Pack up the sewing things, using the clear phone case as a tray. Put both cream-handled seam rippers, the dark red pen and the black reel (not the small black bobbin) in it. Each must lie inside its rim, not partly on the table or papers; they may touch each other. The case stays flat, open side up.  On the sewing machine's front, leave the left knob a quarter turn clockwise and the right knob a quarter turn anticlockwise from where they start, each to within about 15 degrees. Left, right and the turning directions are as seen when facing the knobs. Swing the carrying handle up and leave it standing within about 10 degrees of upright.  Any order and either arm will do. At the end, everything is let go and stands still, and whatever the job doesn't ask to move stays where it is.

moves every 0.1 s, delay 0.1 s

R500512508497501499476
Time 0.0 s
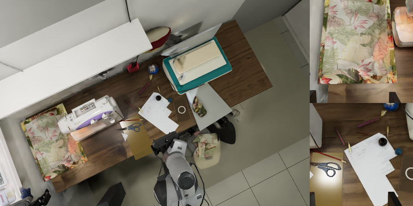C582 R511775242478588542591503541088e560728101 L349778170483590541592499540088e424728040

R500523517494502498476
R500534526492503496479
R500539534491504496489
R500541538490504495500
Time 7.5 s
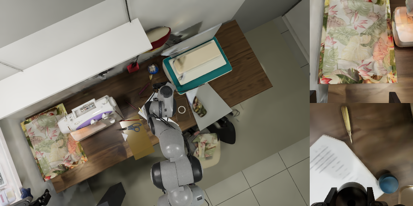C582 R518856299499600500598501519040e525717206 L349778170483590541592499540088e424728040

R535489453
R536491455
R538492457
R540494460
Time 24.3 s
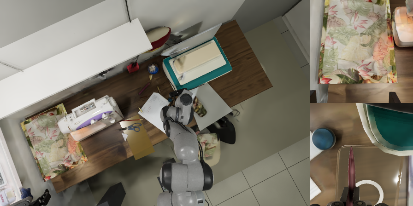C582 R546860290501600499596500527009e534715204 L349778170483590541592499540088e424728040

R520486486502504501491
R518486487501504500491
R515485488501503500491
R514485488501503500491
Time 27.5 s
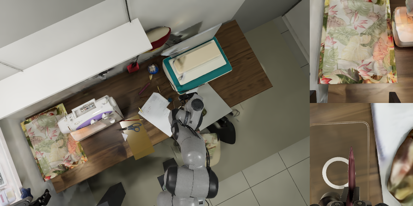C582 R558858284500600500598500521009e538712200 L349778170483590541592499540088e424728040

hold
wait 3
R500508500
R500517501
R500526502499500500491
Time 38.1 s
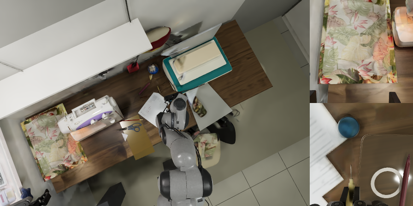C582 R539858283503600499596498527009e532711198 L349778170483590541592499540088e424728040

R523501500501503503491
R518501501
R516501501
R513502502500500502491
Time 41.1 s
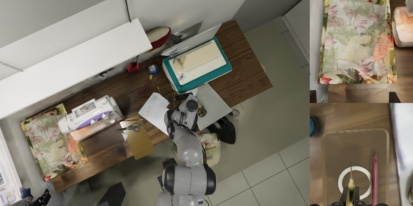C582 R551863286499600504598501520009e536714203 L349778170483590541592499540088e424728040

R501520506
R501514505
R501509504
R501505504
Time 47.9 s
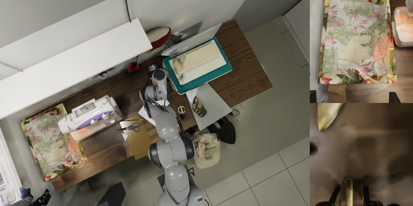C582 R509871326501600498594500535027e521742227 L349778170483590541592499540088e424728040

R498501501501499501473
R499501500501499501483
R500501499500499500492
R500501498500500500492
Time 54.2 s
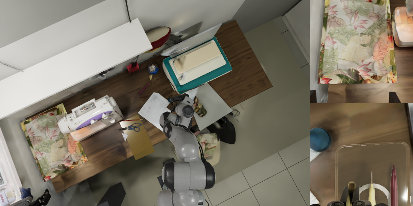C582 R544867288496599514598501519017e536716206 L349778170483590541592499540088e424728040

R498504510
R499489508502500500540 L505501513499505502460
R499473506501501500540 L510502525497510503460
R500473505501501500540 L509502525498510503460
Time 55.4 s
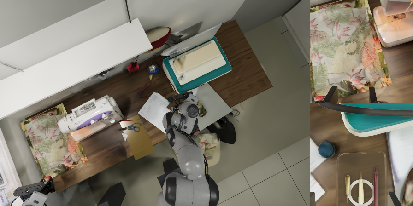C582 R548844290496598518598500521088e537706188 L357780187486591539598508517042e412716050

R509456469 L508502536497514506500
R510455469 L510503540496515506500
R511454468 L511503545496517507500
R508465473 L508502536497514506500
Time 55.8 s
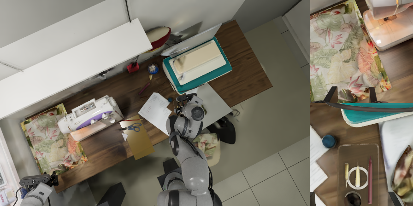C582 R551831285496598518598500521088e538703177 L361781197486592538599513503042e407710058

R505478478 L508503539496514506500
R503490482498502499500 L509503542496516507500
R502497486498502499500 L512503547496518507500
R502499488498502499500 L514504552496519507500
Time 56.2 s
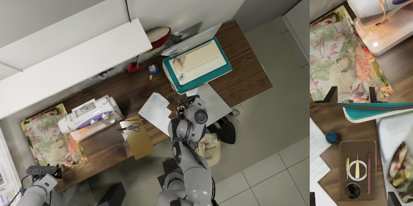C582 R552826282496598518598501521088e539701170 L364781207487592536598518489042e403705068

R503498489498502499500 L514505554495520508500
R502497491 L514506554495520508500
R501496493 L514506555495520508500
R500497496 L514505555495520508500
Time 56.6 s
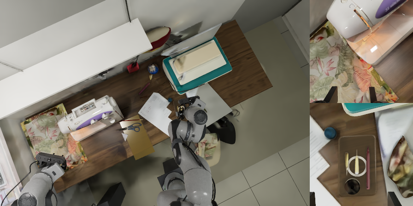C582 R552826280497599516598500520088e539701169 L370783220487593534593523470042e399702080

R500499498 L514505555495520508500
R499500500 L514505554495520508500
L514505554495520507500
R500501502 L514505553495520507500
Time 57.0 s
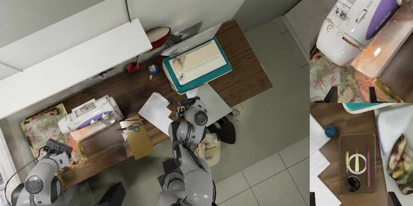C582 R552826279497599517598500519088e539701168 L375784234487594533584528453042e397700095

R500501502 L514505552494520508500
R500501502 L514505551494520508500
R500501502 L515505550493519508500
R500501502 L514505550493519508500
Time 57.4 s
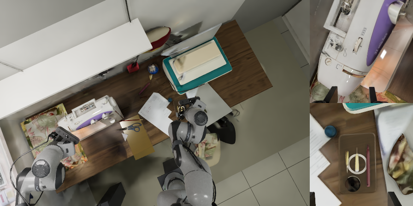C582 R552826279497599517598500519088e539701168 L380785248487594532572531438042e396701109

R500501502 L513505548493520508500
R500501502 L512505547493521508500
R500501502 L509505542493521508500
R500501502 L506505537493520508500
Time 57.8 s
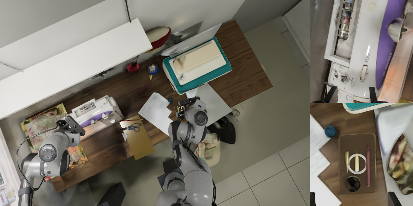C582 R552826279497599517598500519088e539701168 L385787260487594530556532424042e395705121

R500501502 L503507536494515506500
R500501502 L500509535496509504500
R500501502 L499509533497505503500
R500501502 L498508524497504503500
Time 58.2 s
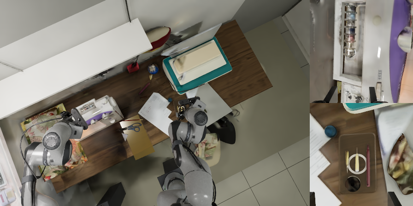C582 R552826279497599516598500519088e539701168 L386789270486595529547532418042e395708131

R500501502 L497507520498503502500
R500500502 L496506516498503502500
R500500502 L495506514498502502500
L494505512498502502500
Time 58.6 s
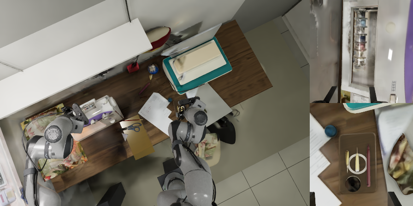C582 R552826279497599516598500519088e539701168 L386791275486595529546532417042e394711137

L494505511498502502500
L493505510498502502500
L493505509498502502500
L492505508498502502500
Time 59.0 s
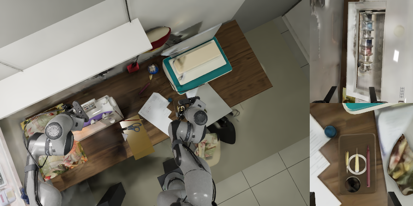C582 R552826280497599516598500519088e539701168 L385793278486595529546532417042e394713139

L493504506498502502500
L493502503498502502500
L494501501498502502500
L494500500498502502500
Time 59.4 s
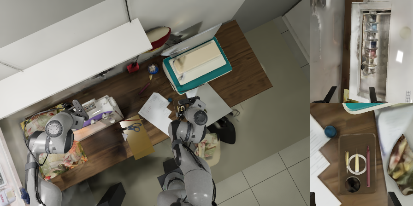C582 R552826280497599516598500519088e539701168 L385794279486595529546532417042e394714141

L494500500498502502500
L494500500498502502500
L495501500
L497501500
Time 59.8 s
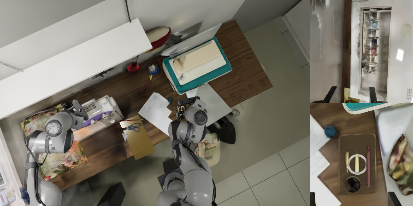C582 R552826280497599516598500519088e539701168 L384793279485595528545531416042e394715141

hold
hold
hold
hold
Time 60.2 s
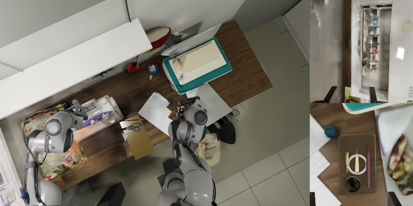C582 R552826280497599516598500519088e539701168 L383794279485595527544531416042e393715143

hold
L499511504496501498500
L497523509493502496500
L497527512494501496500
L498528515496501496500
L501523513498500496500
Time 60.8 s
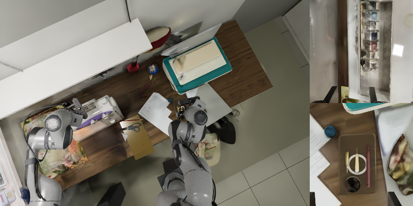C582 R552826280497599516598500519088e539701168 L381800281486597522543526414042e393718146

L504518509500500497500
L503514506
L503510505
L503506505501500497500
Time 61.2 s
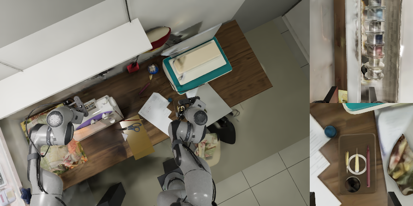C582 R552826280497599516598500519088e539701168 L381805282486597520544524413042e392721150

L503504506502500497500
L504502505502500497460
L504501505502500497460
L505500505502500497460
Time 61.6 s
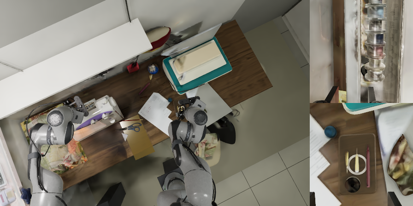C582 R552826280497599516598500519088e539701168 L380806282486597519544523413030e392722150

L505500505502500497470
L505501504502500497480
L504500506503500498483
L504500506503500498483
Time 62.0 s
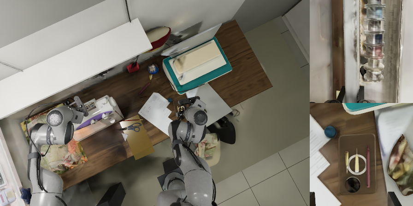C582 R552826280497599516598500519088e539701168 L381806282488597519544523413017e392722150

L504500506503500499484
L504500506
L504500506
L504500506
L504500506
L504495503
L504491501
L505486500505500500490
L505482499508501502490
L505478498513501504490
L506475497518501507490
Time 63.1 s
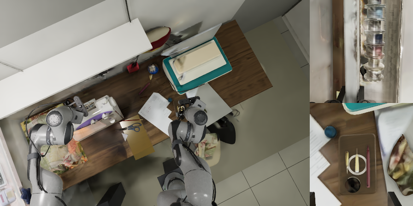C582 R552826280497599516598500519088e539701168 L381806282487597521543525413017e392720148

L507473496522500510490
L507473494524499511490
L508473493526499512490
L509474491527500511490
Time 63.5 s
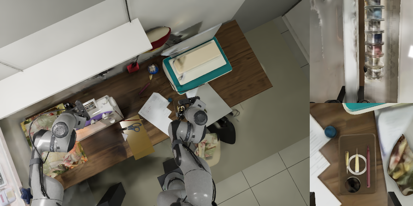C582 R552826280497599516598500519088e539701168 L381803282477589539540545420017e394715142

L510475490527501511490
L511476488527501510490
L511478487526501509490
L512479486526502509490
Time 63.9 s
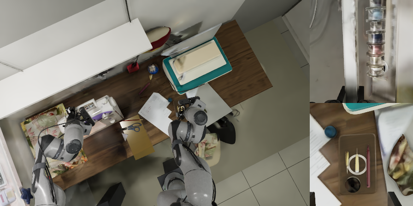C582 R552826280497599516598500519088e539701168 L381799282465573559532569434016e396711136

L513481484525502508490
L513482483524502508490
L513484483524502508490
L514486482524501508490
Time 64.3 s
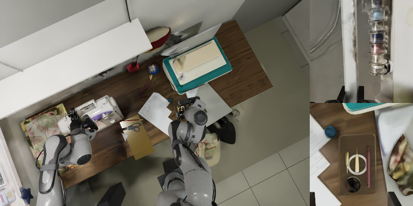C582 R552826280497599516598500519088e539701168 L382796281460552575521585452016e398709132

L514488482523500507490
L514489481522500507490
L514491481520501506490
L514492481519501506490
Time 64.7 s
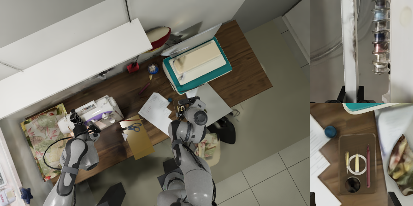C582 R552826280497599516598500519088e539701168 L382793279455531584511595471016e401708130

L513494482518502505490
L513495482518502505490
L513496483516502505490
L511498485515502505490
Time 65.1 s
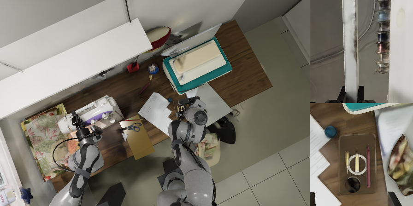C582 R552826280497599516598500519088e539701168 L384792277453514587505599487015e402708130

L510499488512502505490
L509500491511503505490
L507500493509503505490
L507500494507502505490
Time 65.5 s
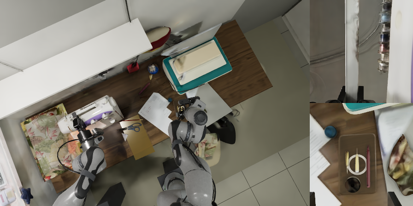C582 R552826280497599516598500519088e539701168 L385791275453507588504600494015e403708130

L507501494506502505490
L507501495506502505490
L507500495503502503514
L507500495500502501511
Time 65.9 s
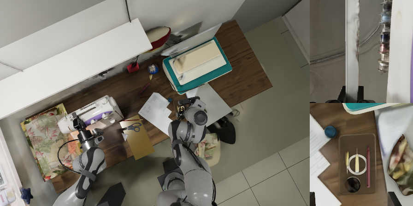C582 R552826280497599516598500519088e539701168 L385791275453507588504600494015e403708130

L507499493500502501511
L508502491
L514503479
L519502467
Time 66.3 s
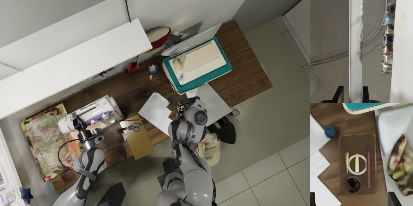C582 R552826280497599516598500519088e539701168 L386790275453506588503600495026e403708129

L521502463503501494500
L518499462507500487500
L517495462511499481500
L515494462514498477500
